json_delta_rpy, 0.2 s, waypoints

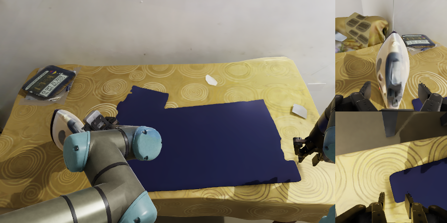R 371 -366 94, -1 0 -100, 22 98 0, 36. L 412 328 185, 44 74 -51, 86 -51 0, 78. Camera 15 10 775, 63 8 -77, 4 -100 -7

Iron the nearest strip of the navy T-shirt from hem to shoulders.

{"right": {"rotation": {"roll": 0.0, "pitch": 0.1, "yaw": 0.0}, "grip": 0.40}, "left": {"position": {"x": -5.4, "y": -9.6, "z": -25.1}, "rotation": {"roll": 14.5, "pitch": -8.5, "yaw": -1.7}, "grip": 0.90}}
